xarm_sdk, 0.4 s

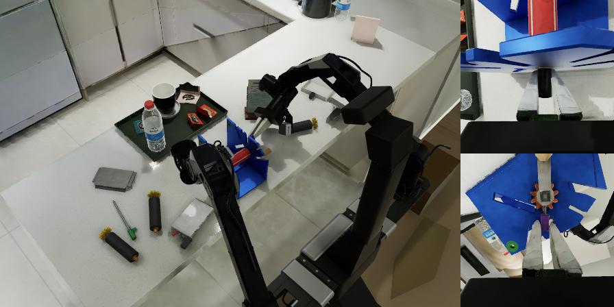R 433 -85 109, -10 94 -34, -89 7 45, 11. L 426 92 68, 19 -66 -73, -95 6 -30, 17. Camera -235 649 1148, 48 -45 -75, -69 -73 0
right.set_servo_cartesian([433.0, -85.5, 109.3, 126.8, 55.6, -142.4])
right.set_gripper_position(97)
left.set_servo_cartesian([425.7, 92.0, 67.5, -157.3, -38.0, -107.8])
left.set_gripper_position(146)

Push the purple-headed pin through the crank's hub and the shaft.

right.set_servo_cartesian([431.5, -87.3, 102.8, 120.3, 55.9, -149.5])
right.set_gripper_position(0)
left.set_servo_cartesian([425.1, 89.8, 67.6, -157.3, -38.3, -108.1])
left.set_gripper_position(21)
